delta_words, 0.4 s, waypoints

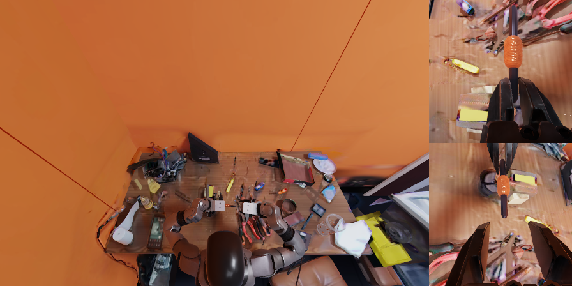R 112 870 310, -68 65 34, 11 -37 92, 39. L 8 907 330, 59 77 24, -9 36 -93, 9. Camera 1072, -2 76 65, 100 3 0

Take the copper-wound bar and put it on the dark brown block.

R left 39 down 34 away 14 tipaway 0 close 1 L right 0 tipaway 0 close 9
